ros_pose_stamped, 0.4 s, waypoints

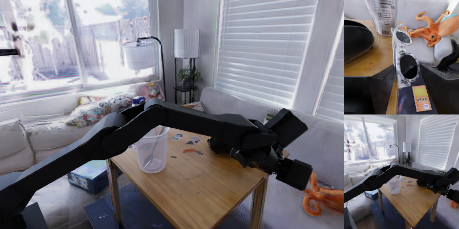R 573 -328 45, 74 -2 -67, -2 -100 1, 40. Camera 60 -449 402, 64 66 -39, 71 -70 -1
pose: {position: {x: 0.5734, y: -0.3276, z: 0.0446}, orientation: {x: 0.913, y: -0.008, z: 0.407, w: 0.008}}
gripper: {position: 0.0397}

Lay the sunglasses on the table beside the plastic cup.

pose: {position: {x: 0.4393, y: -0.2482, z: 0.0707}, orientation: {x: 0.915, y: -0.051, z: 0.400, w: 0.021}}
gripper: {position: 0.0345}
